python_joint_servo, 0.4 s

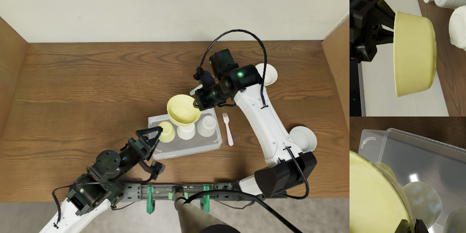R joints 20 95 95 -76 -26 0, 301 -66 246, 4 48 -88, 38 -82 -43, 4. L joints -43 25 32 -21 6 91, 179 68 286, 65 -71 -25, -17 18 -97, 87. Camera 33 15 910, 32 0 -95, -1 -100 0
right.servo_j([0.353, 1.663, 1.662, -1.331, -0.453, 0.003])
right.gripper.move(0.004)
left.servo_j([-0.759, 0.434, 0.563, -0.361, 0.096, 1.594])
left.gripper.move(0.087)

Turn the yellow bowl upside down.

right.servo_j([0.389, 1.654, 1.665, -1.338, -0.489, -0.037])
right.gripper.move(0.000)
